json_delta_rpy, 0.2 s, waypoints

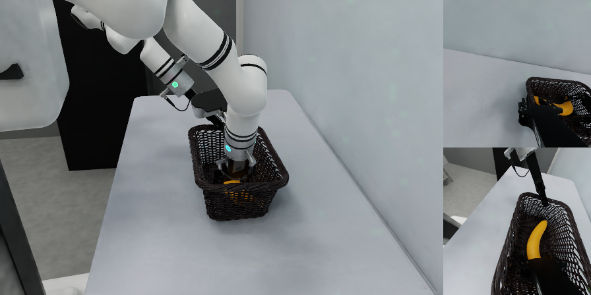R 399 -56 52, 2 47 -88, 97 20 13, 56. L 412 134 97, 64 -19 -74, -3 -98 22, 46. Camera 257 -764 539, 14 86 -48, 98 -17 -2

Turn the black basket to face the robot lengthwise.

{"right": {"position": {"x": 0.5, "y": -0.5, "z": -0.5}, "grip": 0.92}, "left": {"position": {"x": 0.9, "y": 0.0, "z": 0.9}, "grip": 0.81}}
